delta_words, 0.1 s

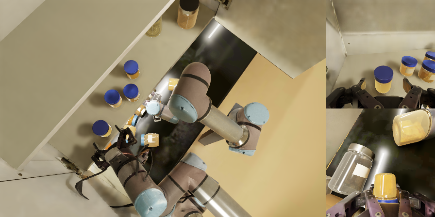R -44 1378 377, 2 95 32, 94 9 -32, 52. L -196 728 88, -56 50 66, 76 0 65, 88. Camera 1420, 0 97 25, 100 0 0

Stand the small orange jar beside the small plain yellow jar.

R up 20 tipaway 0 close 40 L right 0 tipaway 0
